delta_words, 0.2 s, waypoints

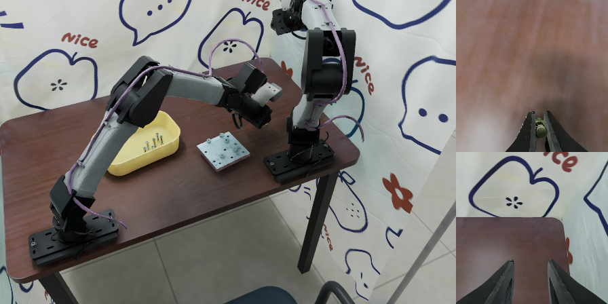R 151 565 1098, -33 58 75, 91 -1 41, 28. L 117 774 911, 54 72 43, 63 -1 -78, 7. Camera 828, 0 71 70, 100 0 0

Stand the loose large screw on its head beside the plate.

R down 1 tipnear 1 open 1 L left 2 down 16 away 3 tipleft 1 close 7
